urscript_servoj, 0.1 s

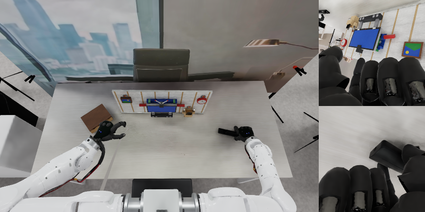R joints -95 -31 69 -64 -48 -17 -14, 416 -505 12, 11 33 -94, -96 29 -1, 32, tips -21 -125 195, -12 -167 195, -19 -118 105, -9 -115 98, 5 -116 88. L joints -93 -9 136 -123 7 -10 38, 368 192 279, 4 -85 -52, 99 -5 15, 32, tips -23 135 201, -15 170 194, -13 122 113, 1 121 103, 13 122 91. Camera 22 -5 1233, 45 1 -89, -2 -100 -2
servoj([-1.6637, -0.5468, 1.2121, -1.1204, -0.8449, -0.2930, -0.2369]) # right
rq_move(170) # right
set_thumb([-0.021, -0.125, 0.195]) # right
set_index([-0.012, -0.167, 0.195]) # right
set_middle([-0.019, -0.118, 0.105]) # right
set_ring([-0.009, -0.115, 0.098]) # right
set_little([0.005, -0.116, 0.088]) # right
servoj([-1.6210, -0.1494, 2.3781, -2.1527, 0.1175, -0.1784, 0.6548]) # left
rq_move(165) # left
set_thumb([-0.023, 0.135, 0.201]) # left
set_index([-0.015, 0.170, 0.194]) # left
set_middle([-0.013, 0.122, 0.113]) # left
set_ring([0.001, 0.121, 0.103]) # left
set_little([0.013, 0.122, 0.091]) # left

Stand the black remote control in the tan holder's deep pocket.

servoj([-1.7119, -0.6344, 1.3847, -1.1208, -0.9531, -0.3516, -0.1861]) # right
rq_move(255) # right
rq_move(164) # left
set_thumb([-0.022, 0.135, 0.201]) # left
set_little([0.013, 0.122, 0.090]) # left
